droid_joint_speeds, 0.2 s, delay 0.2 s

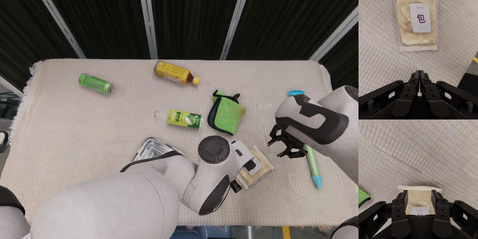R joints 1 12 -20 -137 16 134 -25, 423 -383 89, -16 20 -97, -80 -60 1, 40. L joints -23 17 -30 -137 -21 162 -22, 306 -199 94, -8 -30 -95, -80 -54 24, 1. Camera 220 -25 861, 36 1 -93, 3 -100 1

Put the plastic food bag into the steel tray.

[0.00, 0.03, 0.02, 0.00, 0.00, 0.03, 0.01, 0.52, -0.11, 0.08, 0.08, 0.08, 0.05, 0.01, -0.07, 1.00]
